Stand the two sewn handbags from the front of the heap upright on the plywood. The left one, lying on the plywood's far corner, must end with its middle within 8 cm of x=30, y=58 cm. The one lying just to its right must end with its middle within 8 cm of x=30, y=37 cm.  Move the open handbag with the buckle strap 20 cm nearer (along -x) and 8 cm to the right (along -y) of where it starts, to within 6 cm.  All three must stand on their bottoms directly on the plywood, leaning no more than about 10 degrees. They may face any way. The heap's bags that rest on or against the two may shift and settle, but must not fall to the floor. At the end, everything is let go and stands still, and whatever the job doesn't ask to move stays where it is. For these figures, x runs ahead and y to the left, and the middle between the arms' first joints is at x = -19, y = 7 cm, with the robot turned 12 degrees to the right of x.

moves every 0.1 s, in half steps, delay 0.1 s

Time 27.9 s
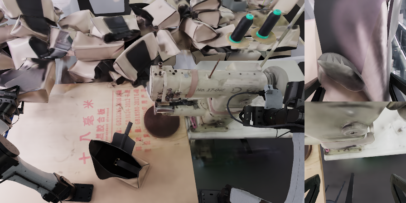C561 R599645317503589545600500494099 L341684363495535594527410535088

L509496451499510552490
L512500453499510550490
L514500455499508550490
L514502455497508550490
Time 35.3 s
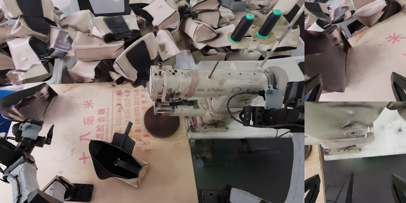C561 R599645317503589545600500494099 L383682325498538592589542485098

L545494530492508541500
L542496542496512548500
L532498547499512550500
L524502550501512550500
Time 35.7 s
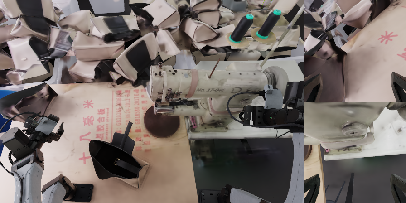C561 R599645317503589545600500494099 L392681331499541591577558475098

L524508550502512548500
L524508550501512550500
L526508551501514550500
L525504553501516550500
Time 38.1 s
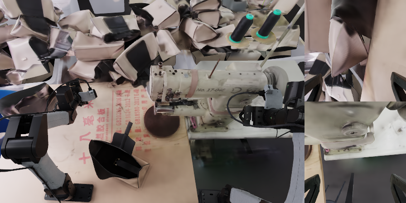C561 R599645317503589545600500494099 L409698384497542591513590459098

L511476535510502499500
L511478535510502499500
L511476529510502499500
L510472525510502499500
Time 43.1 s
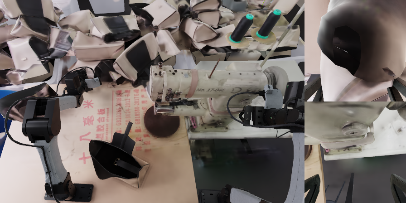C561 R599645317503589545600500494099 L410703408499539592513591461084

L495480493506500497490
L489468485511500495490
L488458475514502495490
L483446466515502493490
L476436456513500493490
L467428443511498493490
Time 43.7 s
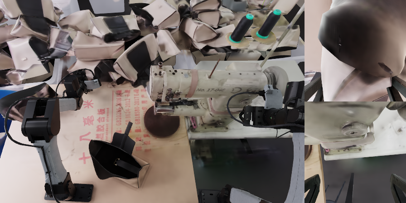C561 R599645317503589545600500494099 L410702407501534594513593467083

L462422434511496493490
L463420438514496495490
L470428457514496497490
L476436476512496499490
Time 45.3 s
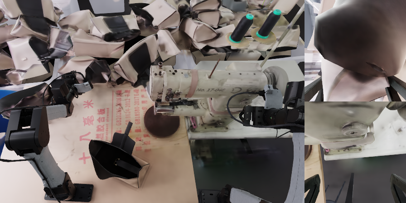C561 R599645317503589545600500494099 L405691396502528596517594472080

L500496502
L500496502
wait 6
L499490472499500488490
L497484444498500474490
L496482435499500470490
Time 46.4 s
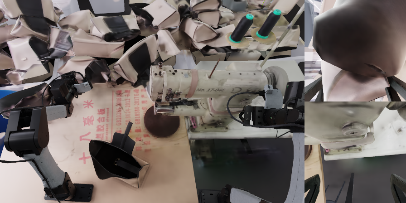C561 R599645317503589545600500494099 L404690394501527596520594473079

L497490427497502464490
L501502422494504459490
L507514428491506461490
L511524429488510457490
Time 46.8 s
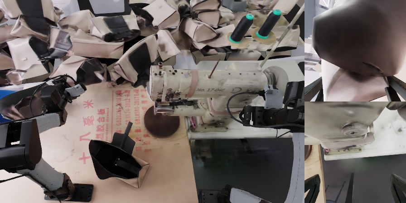C561 R599645317503589545600500494099 L400681383499523597535591479078

L513540421484512450490
L514564417481512444490
L515576421479512440490
L516580429480514438490
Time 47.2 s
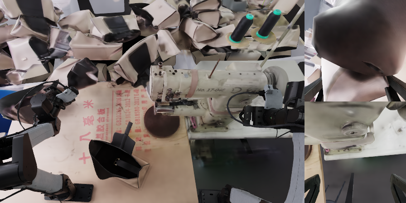C561 R599645317503589545600500494099 L398677373501520598551584482078

L516582431480514436490
L518580433480514436490
L520580432480516436490
L522580432480516434490
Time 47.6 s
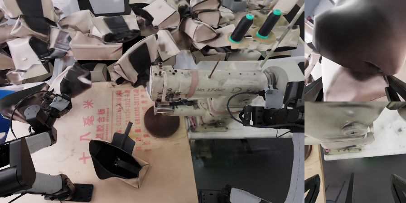C561 R599645317503589545600500494099 L395681362506519598574565483078

L522578432480516436490
L529572448480516450490
L530576459480518458490
L531578465481518464490
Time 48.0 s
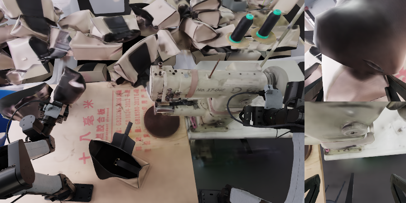C561 R599645317503589545600500494099 L394684354510516598587546484078

L527588466479516468490
L529604472472514471490
L528604476472514477490
L528596480476514482490
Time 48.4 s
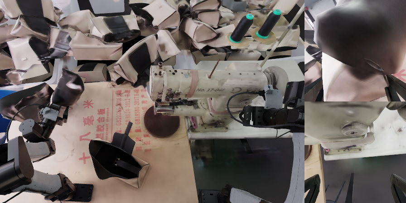C561 R599645317503589545600500494099 L394685352513513598591539483078

L526594480477512484490
L526596480475512486490
L526598478473512486490
L526590478475512486490
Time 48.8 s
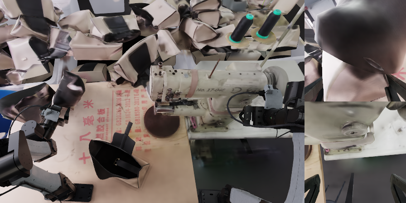C561 R599645317503589545600500494099 L394689352514513598591538482078

L526582478477512486490
L526578478475512486490
L526576478475512486490
L526576478475512486490
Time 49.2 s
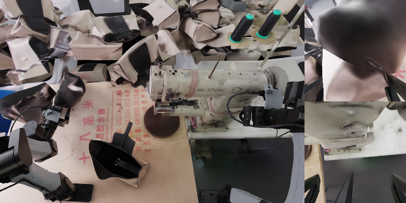C561 R599645317503589545600500494099 L394690352514513598591537482078

L526574478477512488490
L524564480479510488490
L517542488487508493490
L511520493494506497490
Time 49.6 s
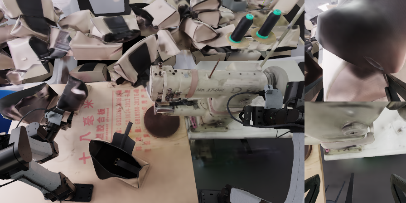C561 R599645317503589545600500494099 L396697350517519597592531477078

L511520495494504497490
L511518495494504497490
L509516495494504497490
L507514495494504497490
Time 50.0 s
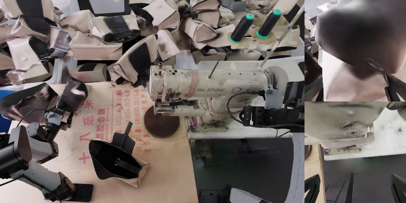C561 R599645317503589545600500494099 L396697350518519597592531477078

L507512495496502498490
L508510497
L508508497
L508506497
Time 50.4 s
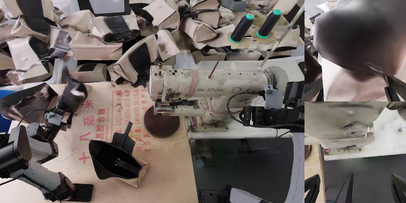C561 R599645317503589545600500494099 L396698350517520596592531477078

L508506497
L508506497
L508504497
L508502499
L508500499
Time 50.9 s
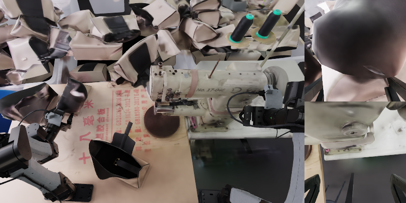C561 R599645317503589545600500494099 L395699349517521596592531477078

L508500501
L508500501
L508500501
L508498501
L506498501
L506498501
L506498501
L504498500
L504498500
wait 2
L502498500500502500522
L502498500500502500522
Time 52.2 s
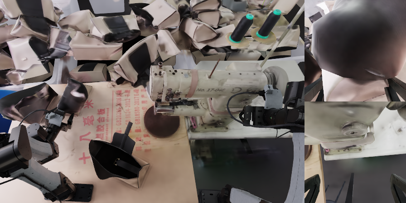C561 R599645317503589545600500494099 L396699349517521596592531477078

L500498500500502500518
L486496505502494502500
L483496507502492502500
L481496506500492502500
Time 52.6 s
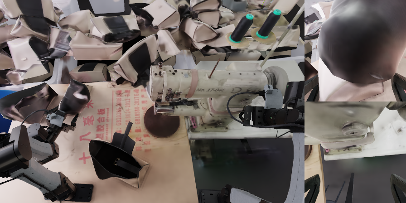C561 R599645317503589545600500494099 L399699348523521595591529472098

L476490482498490504500
L472482457493488505500
L468470437491486505500
L462456434495482508500
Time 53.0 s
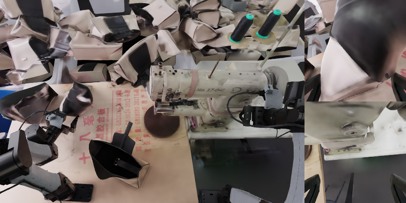C561 R599645317503589545600500494099 L400700344524527593593523470098

L459428444497476506500
L456412450498468504500
L454398456498462502500
L445390463498456500500
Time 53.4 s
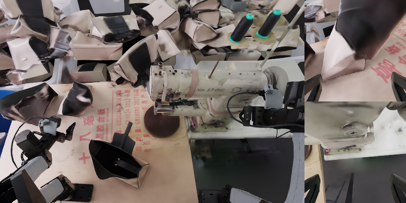C561 R599645317503589545600500494099 L400694332521537591596512473098

L434382470498450498500
L430376470498446498500
L431380466494446495500
L433382462492446495500
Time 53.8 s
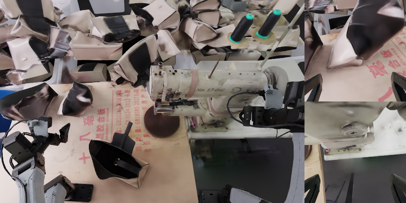C561 R599645317503589545600500494099 L399681325511544589599500487098

L438410476500456504500
L443436491505466511500
L450464493505474512500
L454470496503478512500
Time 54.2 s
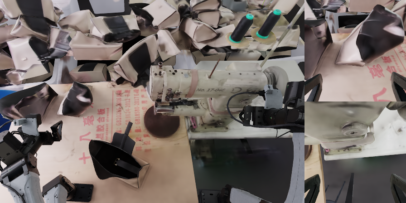C561 R599645317503589545600500494099 L397672321503547588600495500098

L456470496505480514500
L458470496505482514500
L466474497503486512500
L478482500503490510500
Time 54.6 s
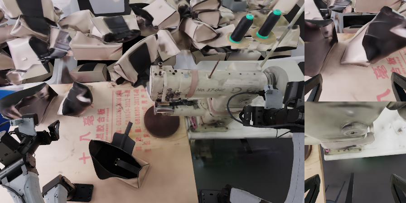C561 R599645317503589545600500494099 L393670321497547588600497505098

L488490501501494506500
L494498499
hold
hold
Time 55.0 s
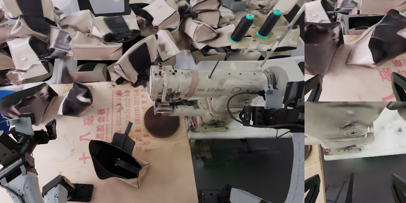C561 R599645317503589545600500494099 L391668321492546588600500509098

hold
L525512512500508500460
L550528523500512500460
L568548528496516498460
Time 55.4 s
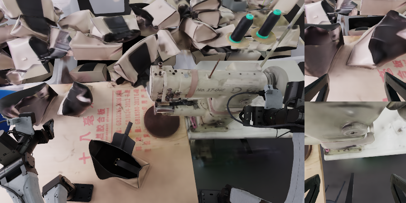C561 R599645317503589545600500494099 L392667322493544589600502507069

L570574524489514493460
L566582524487510493460
L566584524487508493471
L541574512485502493487
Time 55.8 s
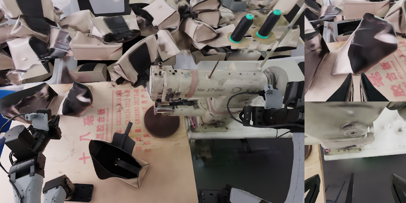C561 R599645317503589545600500494099 L405671328503542591600504495007

L533572509484500495500
L533564509486502497500
L541568510486506497500
L528562503486502497500
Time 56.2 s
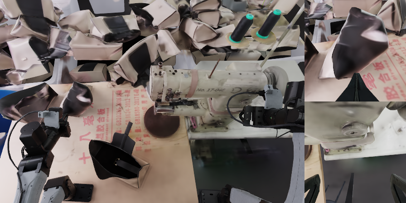C561 R599645317503589545600500494099 L412675332508543590599503490000

L522558498488502497500
L522556498488502497500
L524554498488504497500
L522554496486504497500
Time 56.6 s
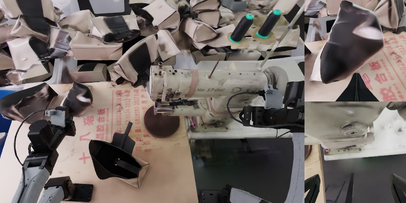C561 R599645317503589545600500494099 L415679334510544589599502488000

L521552494488504499500
L521550494490504499500
L521550494488504499500
L521550494488504499500
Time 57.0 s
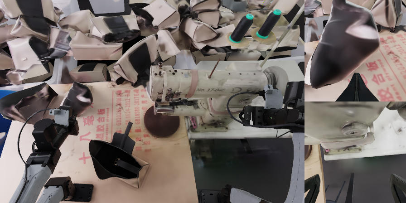C561 R599645317503589545600500494099 L418681335512545588599502486000

L515546491488502499500
L511542489490502499500
L507542487490500499500
L507542487490500499500
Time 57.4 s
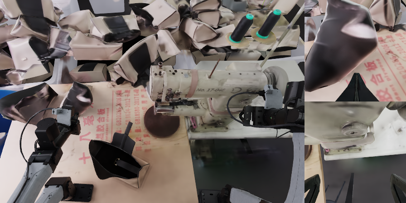C561 R599645317503589545600500494099 L419682336512546588599502485000

L507542485490502499500
L507540487490502499500
L507530489492502497500
L505516494
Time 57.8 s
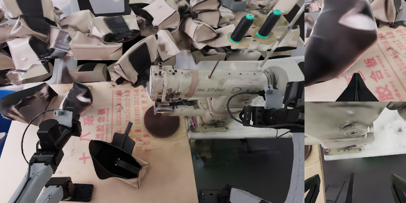C561 R599645317503589545600500494099 L420685335513548587599502485000

L502508496
L502504498
hold
hold
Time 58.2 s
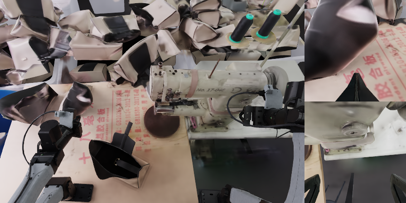C561 R599645317503589545600500494099 L420687334513549586599501485000

hold
L491502515
L481506532
L477506536
L477496534
L483478535506504503500
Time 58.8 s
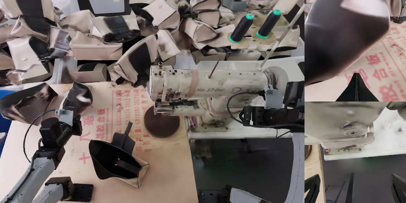C561 R599645317503589545600500494099 L418691337512552585599499486000

L484466539508504503500
L484464539510504503500
L483464537510504503500
L485468531508504503500
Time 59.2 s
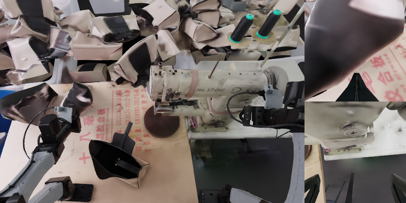C561 R599645317503589545600500494099 L416692341513553584599498486000

L485466531510504505500
L487466531510504505500
L485466533510504505500
L487468529508502503500
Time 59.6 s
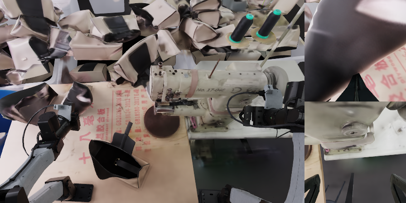C561 R599645317503589545600500494099 L414692343513553584599499486000

L490466523510502503500
L490466519510502503500
L490468517510502503500
L492470517508502503500
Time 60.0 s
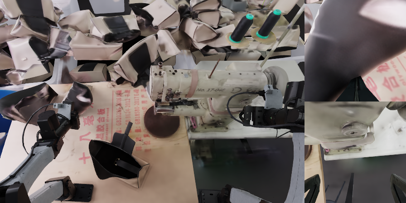C561 R599645317503589545600500494099 L414692344513552584599499486000

L493470515508502503500
L495476514506502503500
L497486506
L498494502
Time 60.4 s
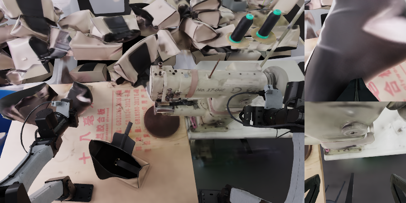C561 R599645317503589545600500494099 L413688346513550586599500485000

hold
hold
hold
hold
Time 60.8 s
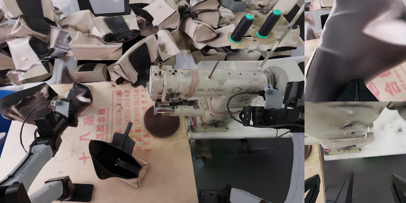C561 R599645317503589545600500494099 L413688346513550586599500485000

L497500508
L493500511
L491500513
L491500515
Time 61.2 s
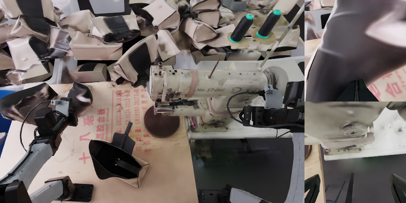C561 R599645317503589545600500494099 L412688347513550585599500485000

L493498515
L492498517
L495498512
L497498508
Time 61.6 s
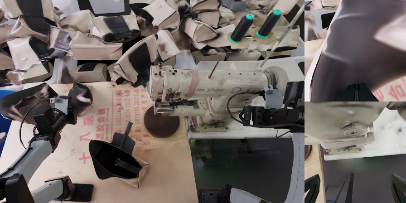C561 R599645317503589545600500494099 L411688350513551585599500485000

hold
hold
hold
hold
hold
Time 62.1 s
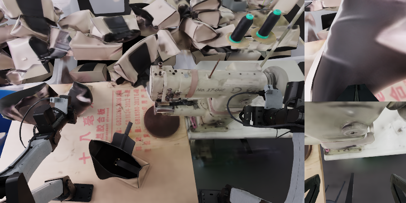C561 R599645317503589545600500494099 L411688350513550586599500485000

hold
hold
L512500477
L526502452
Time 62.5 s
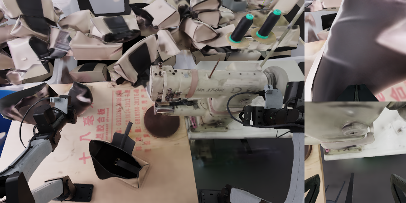C561 R599645317503589545600500494099 L411688350513550586599500485000

L537506429
L544520418
L535530421494496497500
L527532426494494497500
